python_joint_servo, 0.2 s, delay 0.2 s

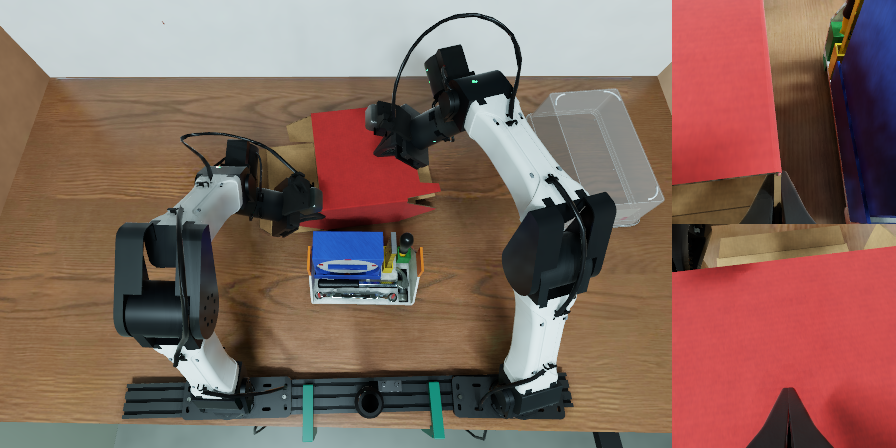R joints 16 127 116 -63 -41 -68, 439 -21 169, 5 68 -73, 100 -4 3, 0. L joints -3 110 66 -40 56 85, 341 99 93, 4 -83 -56, -100 -2 -4, 3. Camera 32 53 820, 37 2 -93, 0 -100 -2
right.servo_j([0.272, 2.212, 2.023, -1.108, -0.709, -1.181])
right.gripper.move(0.000)
left.servo_j([-0.056, 1.914, 1.150, -0.698, 0.976, 1.477])
left.gripper.move(0.003)

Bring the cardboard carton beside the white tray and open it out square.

right.servo_j([0.292, 2.214, 1.912, -1.032, -0.659, -1.136])
left.servo_j([-0.062, 1.912, 1.112, -0.706, 0.958, 1.468])
left.gripper.move(0.000)
